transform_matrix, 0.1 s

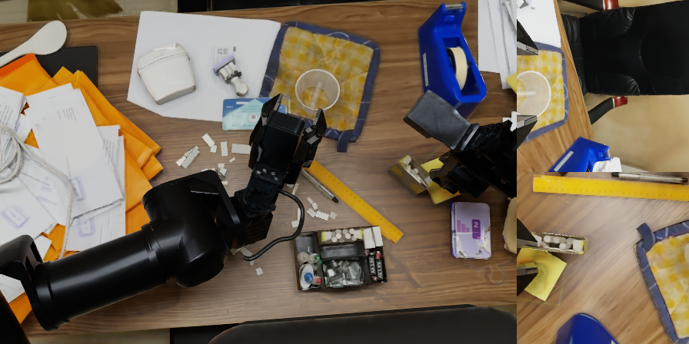R 323 -270 123, 17 3 -99, 74 -67 11, 20. L 425 -39 156, 83 -39 -40, -42 -91 -1, 59. Camera 167 39 911, 21 -1 -98, -6 -100 0
right matrix: 0.657 0.735 0.166 0.323 0.743 -0.669 0.026 -0.270 0.130 0.106 -0.986 0.123; gripper: 0.020
left matrix: 0.363 -0.423 0.830 0.425 -0.176 -0.906 -0.385 -0.039 0.915 -0.006 -0.403 0.156; gripper: 0.059

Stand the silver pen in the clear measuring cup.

right matrix: 0.665 0.732 0.151 0.331 0.736 -0.676 0.034 -0.232 0.127 0.089 -0.988 0.121; gripper: 0.019
left matrix: 0.364 -0.427 0.828 0.399 -0.178 -0.904 -0.388 -0.016 0.914 -0.006 -0.405 0.159; gripper: 0.060
